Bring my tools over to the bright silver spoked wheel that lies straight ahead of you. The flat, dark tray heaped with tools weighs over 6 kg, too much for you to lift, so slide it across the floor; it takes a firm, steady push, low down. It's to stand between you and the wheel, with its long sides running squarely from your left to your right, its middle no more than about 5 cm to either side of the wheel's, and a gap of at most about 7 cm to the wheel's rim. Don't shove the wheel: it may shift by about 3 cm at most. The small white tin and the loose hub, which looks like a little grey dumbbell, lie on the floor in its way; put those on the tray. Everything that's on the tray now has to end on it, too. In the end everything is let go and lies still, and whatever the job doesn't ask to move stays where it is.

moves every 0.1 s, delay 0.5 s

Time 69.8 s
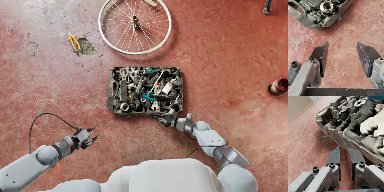C575 R513857315409527531541550577011e594760245 L443811284552575542562501422042e377677213

R507478561506508500500e499494521
R506479556505508500500
R506478552506507500505
R507476557506509500500e502495513
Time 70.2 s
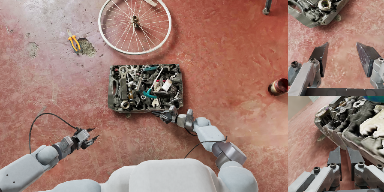C575 R514857319409528530540549577012e593760250 L443811284552575542562501422042e377677213

R507477554506509501500
R507474557507510501500e501496513
R506477551507509501500
R507474553507509501500e500496513
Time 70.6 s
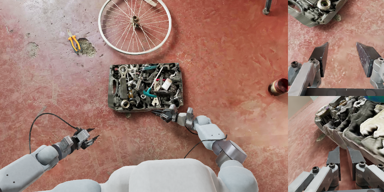C575 R514857321409529528540549578012e593759251 L443811284552575542562501422042e377677213

R507477547506508501500
R500500500500500500500
R500500500
hold
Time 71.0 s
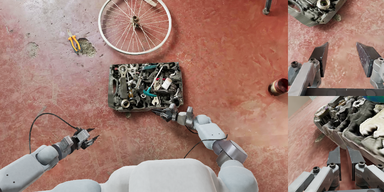C575 R514857322409530529540549577012e594759252 L443811284552575542562501422042e377677213

R502501501
hold
hold
R500499502
